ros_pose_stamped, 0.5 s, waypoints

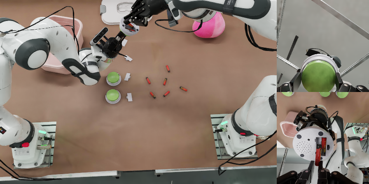R 334 -3 483, -1 80 -59, -100 -1 0, 9. L 344 5 411, 1 -50 87, -84 46 27, 67. Camera -272 -23 1195, 39 -1 -92, -5 -100 -1
right_pose: {position: {x: 0.3338, y: -0.0030, z: 0.4825}, orientation: {x: -0.636, y: 0.626, z: 0.320, w: 0.317}}
right_gripper: {position: 0.0094}
left_pose: {position: {x: 0.3440, y: 0.0047, z: 0.4115}, orientation: {x: 0.227, y: -0.122, z: 0.466, w: 0.846}}
left_gripper: {position: 0.0665}

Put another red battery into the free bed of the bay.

right_pose: {position: {x: 0.3334, y: -0.0074, z: 0.4902}, orientation: {x: -0.633, y: 0.626, z: 0.320, w: 0.322}}
right_gripper: {position: 0.0000}
left_pose: {position: {x: 0.3441, y: 0.0045, z: 0.4118}, orientation: {x: 0.227, y: -0.122, z: 0.466, w: 0.846}}
left_gripper: {position: 0.0275}
